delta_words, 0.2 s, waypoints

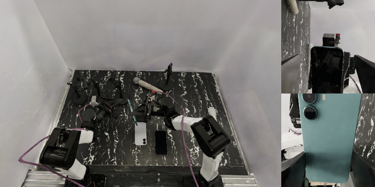R -19 772 389, -99 10 13, 11 99 6, 71. L -102 770 454, 61 1 79, 0 -100 1, 90. Camera 943, 2 82 57, 100 -2 0

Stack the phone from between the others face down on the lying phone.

R right 24 down 41 near 29 tipaway 2 cw 6 tipright 21 close 41 L left 5 up 4 away 2 tipaway 1 ccw 1 open 1
